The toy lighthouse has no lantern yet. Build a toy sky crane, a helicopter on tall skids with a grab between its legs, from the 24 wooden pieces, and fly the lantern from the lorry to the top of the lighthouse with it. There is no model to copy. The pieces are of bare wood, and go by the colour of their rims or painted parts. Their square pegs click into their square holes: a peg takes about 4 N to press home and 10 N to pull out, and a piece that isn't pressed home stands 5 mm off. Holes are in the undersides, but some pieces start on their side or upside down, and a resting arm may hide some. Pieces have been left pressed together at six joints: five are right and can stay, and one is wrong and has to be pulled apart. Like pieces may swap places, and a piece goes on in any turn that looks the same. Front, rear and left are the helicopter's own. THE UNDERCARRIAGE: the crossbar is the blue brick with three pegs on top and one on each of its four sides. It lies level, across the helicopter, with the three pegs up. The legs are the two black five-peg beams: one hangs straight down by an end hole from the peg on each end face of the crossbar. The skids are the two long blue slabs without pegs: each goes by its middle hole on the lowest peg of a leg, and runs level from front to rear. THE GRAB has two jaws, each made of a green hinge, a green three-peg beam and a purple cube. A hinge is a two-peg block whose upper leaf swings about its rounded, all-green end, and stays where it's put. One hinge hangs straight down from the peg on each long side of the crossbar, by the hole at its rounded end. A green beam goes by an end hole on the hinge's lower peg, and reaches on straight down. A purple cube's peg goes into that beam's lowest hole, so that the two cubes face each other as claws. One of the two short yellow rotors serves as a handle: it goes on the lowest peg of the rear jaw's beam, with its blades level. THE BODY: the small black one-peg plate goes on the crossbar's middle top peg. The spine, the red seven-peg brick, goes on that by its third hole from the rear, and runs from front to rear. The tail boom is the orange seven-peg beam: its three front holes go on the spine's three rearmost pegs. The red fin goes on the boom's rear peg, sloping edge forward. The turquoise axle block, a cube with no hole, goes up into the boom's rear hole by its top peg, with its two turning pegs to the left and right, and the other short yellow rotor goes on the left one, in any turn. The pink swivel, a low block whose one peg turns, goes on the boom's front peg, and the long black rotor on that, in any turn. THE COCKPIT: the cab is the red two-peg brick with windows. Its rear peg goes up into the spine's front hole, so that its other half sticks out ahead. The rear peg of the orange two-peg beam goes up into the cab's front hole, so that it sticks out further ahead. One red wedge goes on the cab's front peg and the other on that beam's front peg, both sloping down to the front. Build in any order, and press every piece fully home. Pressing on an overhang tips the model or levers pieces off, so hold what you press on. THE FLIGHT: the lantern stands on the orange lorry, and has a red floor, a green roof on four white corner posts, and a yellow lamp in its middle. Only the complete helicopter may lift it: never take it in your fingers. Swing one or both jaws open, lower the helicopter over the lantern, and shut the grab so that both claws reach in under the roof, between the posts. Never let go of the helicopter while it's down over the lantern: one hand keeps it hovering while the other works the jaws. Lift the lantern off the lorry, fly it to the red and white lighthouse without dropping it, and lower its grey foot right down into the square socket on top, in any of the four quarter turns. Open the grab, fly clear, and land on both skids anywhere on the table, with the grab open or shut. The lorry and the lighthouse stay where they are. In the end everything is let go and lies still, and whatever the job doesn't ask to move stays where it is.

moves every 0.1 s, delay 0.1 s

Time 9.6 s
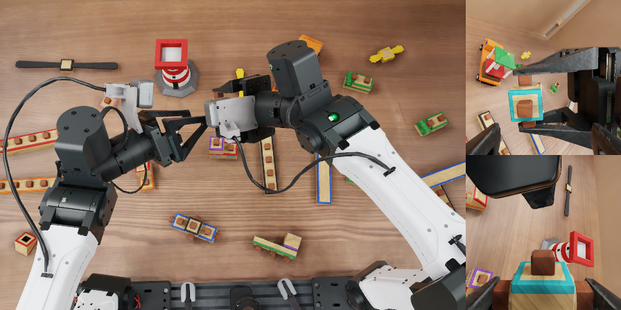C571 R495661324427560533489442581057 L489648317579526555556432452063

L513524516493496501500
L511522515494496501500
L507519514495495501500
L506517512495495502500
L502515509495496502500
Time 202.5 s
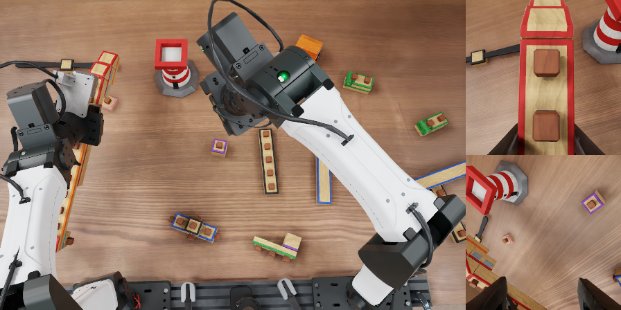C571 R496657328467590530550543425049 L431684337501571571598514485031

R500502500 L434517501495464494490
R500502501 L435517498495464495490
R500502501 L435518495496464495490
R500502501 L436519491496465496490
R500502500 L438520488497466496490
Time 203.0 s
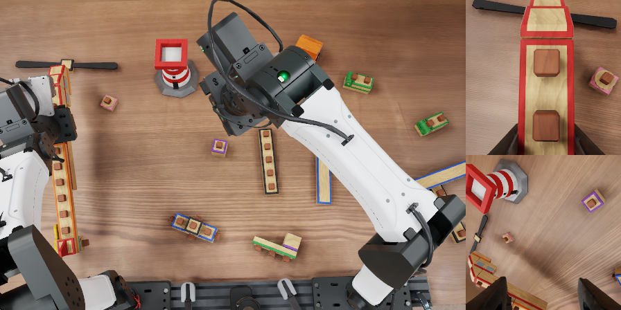C571 R495657328467590529550543425049 L410694337482577561597506522031

R500502501 L447520488498470497490
R500502501 L456521489498474498490
R500502501 L469520492498481499490
R500502500 L479521493498487500490
R500502501 L485517493498490501490
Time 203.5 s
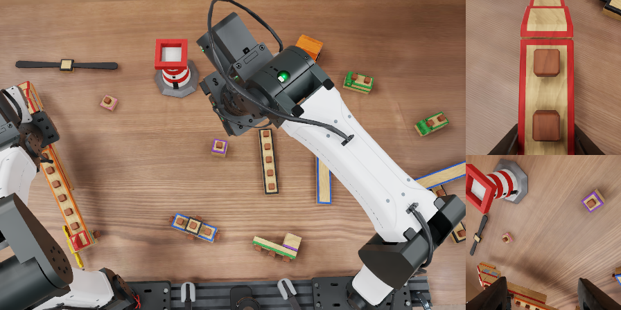C571 R495657328467590529550543425049 L395702336470579553588502547031

L488517490497492500490
L491519487496492499490
L492520486495493499490
L492520486495493499490
L492520486495493499490
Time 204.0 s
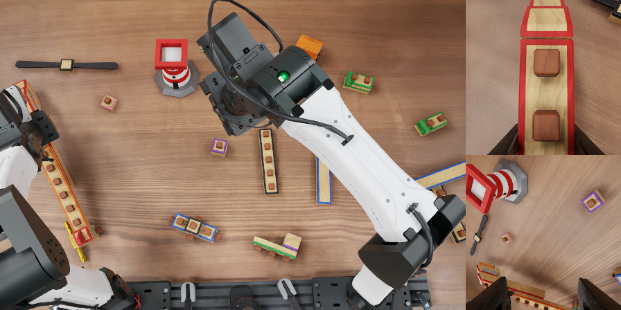C571 R495657328467590529550543425049 L394704337468578554588502548031

L493520486495493499490
L493518486496493499490
L494517486496493499490
L494516486495493499490
L494516486495493498490
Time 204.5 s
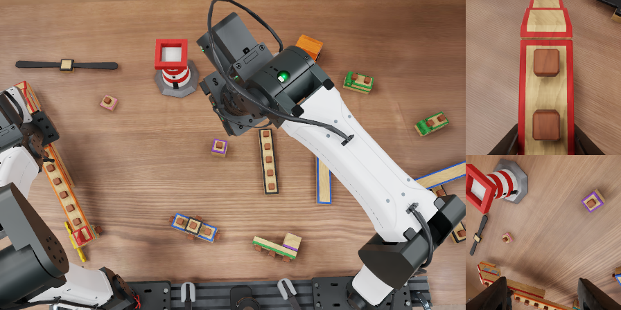C571 R495657328467590529550543425049 L393705337467577554587503549031

L495514487496494498490
L497510490497496499490
L499505495
L499505495
L499505495
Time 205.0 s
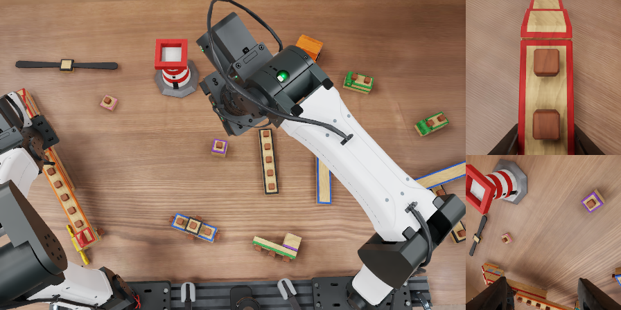C571 R495658328467590529550543425049 L392707335466579551586503552031

L499505495
L499505495498498500519
L499505495498498500519
L499504495498498500516
L499502498
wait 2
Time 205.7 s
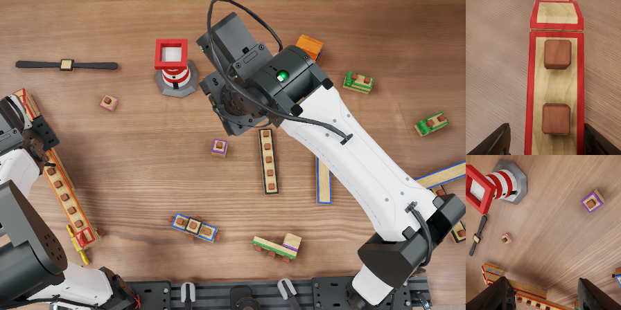C571 R495658328467590529550543425049 L392708334465579549584504554049

R515508506502497496512 L505492499501502500500
R531515513504494492512 L508483498502503500500
R550526517505491488506 L511474492502503500500
R561527515506487485500 L512464490504503501500
R568525509508484484500 L512459489505503502500
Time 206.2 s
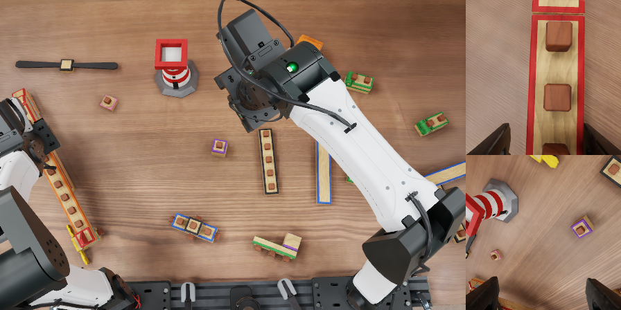C571 R506666334474592528556539426060 L394707331466581548584504554049

R570524504508482483500 L513462487504503502500
R571528497506480482500 L514465485503503501500
R570530493505479482500 L515466485503503501500
R568533486503479482500 L511474491503503501500
R567534481502478482500 L507483497503503501500
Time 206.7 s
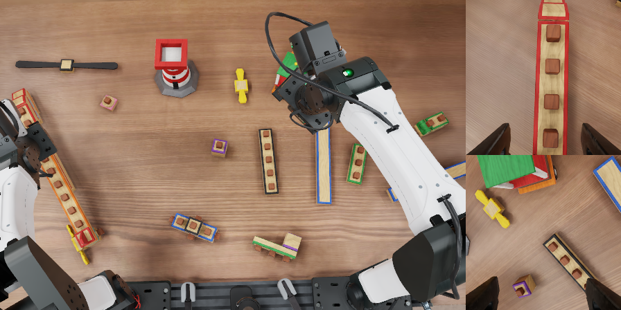C571 R535680337488595529574529439060 L398694324465580549584504554049

R564535474500478482500 L505491500502503501500
R562536470499478482500 L505494501501503500500
R557536465498478484500 L505494501501503500500
R554535462497478485500 L504493502502503500500
R545532461496479486500 L503493502502502501500
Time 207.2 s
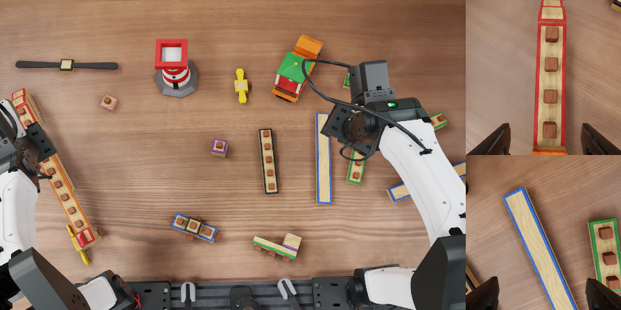C571 R562697327501597525589511456060 L398693324465579550584503554049

R537529462496480488500 L502496502
R521518474498485492500 L502499501
R509507485500490495500 L502501501
R501500495502493497500
R500500496502497498500
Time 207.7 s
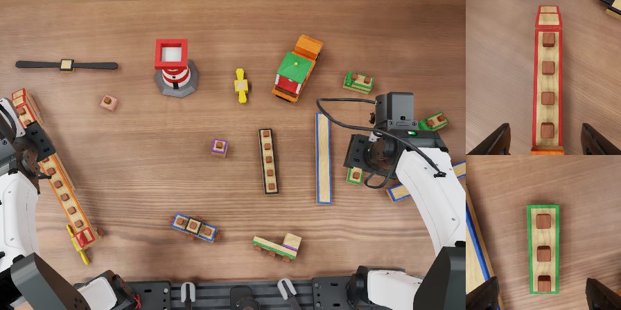C571 R573706317507598521596499472060 L399691324465578551585503553049

R500501495
R500501495
R500500496
hold
hold
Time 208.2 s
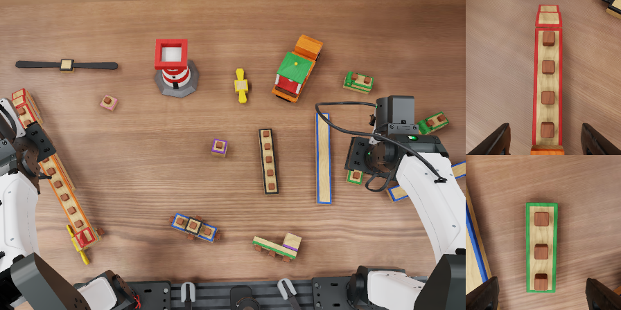C571 R574706316508597522597498474060 L399691324465579551585503553049

hold
hold
hold
R499510503
R499521505500501501500
R500527504
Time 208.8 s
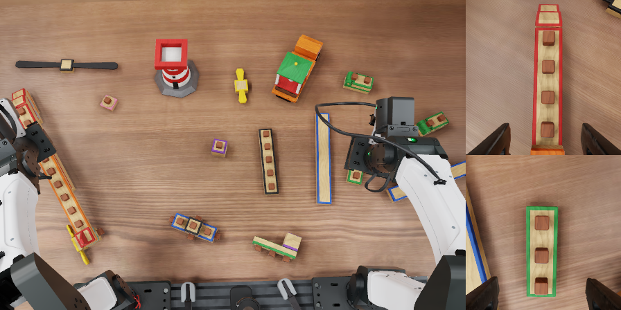C571 R574707318508596525597498474060 L399691324465579551585503553049

R500532500495501502500
R500528500495500501500
R500525500496500501500
R500521500497500501500
R500519498496500501500
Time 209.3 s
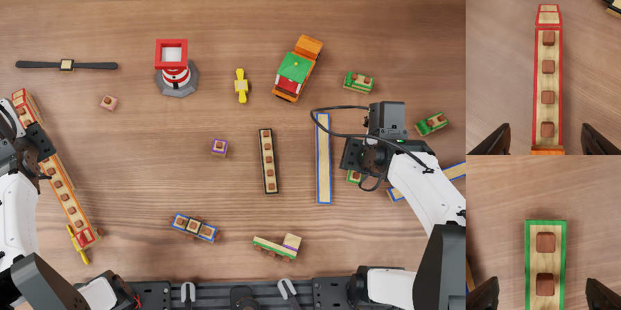C571 R574716320508596526597498474060 L399691324465579551585503553049

R500515497496500501500
R500512498496500501500
R500510498497500501500
R500508498497500501500
R500507497497500501500
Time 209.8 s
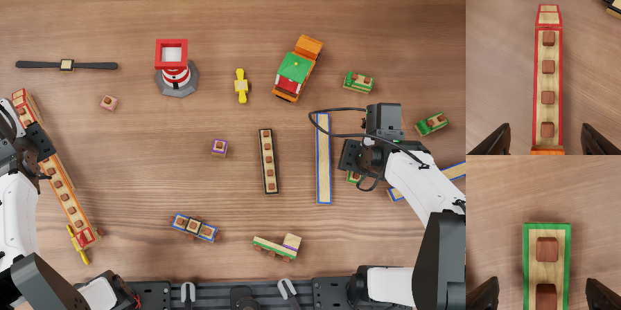C571 R574719320508597525597498474060 L399691324465579551585503553049

R500507496497501501500
R500507497497501501500
R500506497497501501500
R500504498498501501460
R500501499499500501460
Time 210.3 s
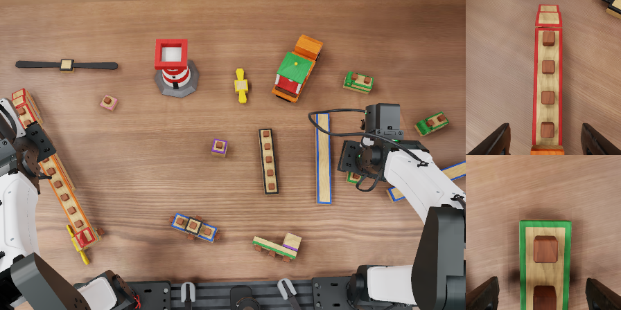C571 R574720320508597523597498474050 L399691324465578551585503553049

R500500500500500501460
R499500500500500501470
R499500500500500501470
R499500500500500501470
hold
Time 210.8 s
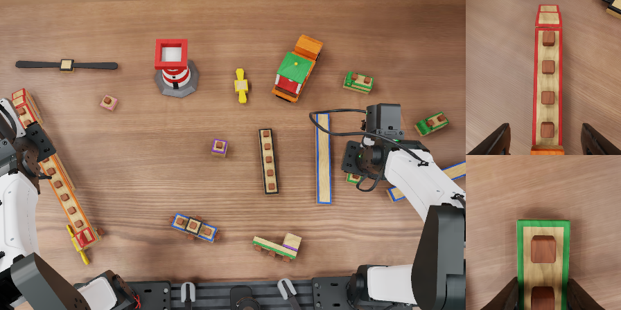C571 R574720320508597522596498474030 L399691324465578551585503553049

hold
hold
hold
R500490501
R500480502500499500490
R501467516500492499490
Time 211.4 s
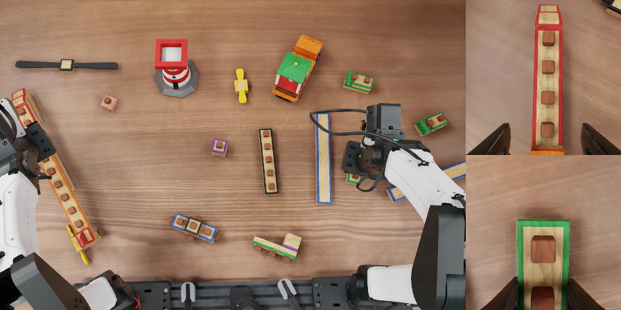C571 R574720318507598520596499474030 L399691324465578551585503553049

R503456533502485499490
R506450558504473499490
R508456568501464499490
R510465570499456499490
R511469569500452499490
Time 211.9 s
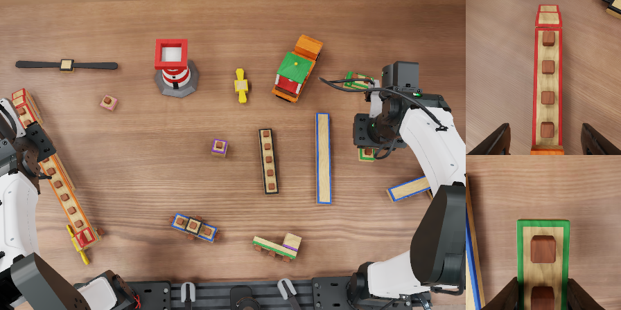C571 R576706331503599514600497497031 L399691324465578551585503553049

R513473565502449501490
R514477562504448502490
R515483556505447503490
R515487551507447503490
R515493543508447504490
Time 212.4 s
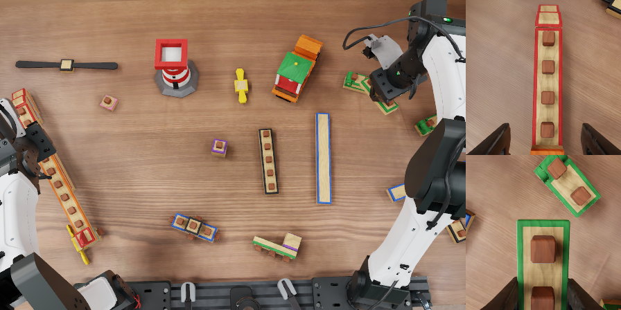C571 R583699354493599508585502553031 L399691324465578551585503553049

R515497537510447505490
R512505529510452506490
R510511522511457506490
R504517515509469504490
R499519510508478503490
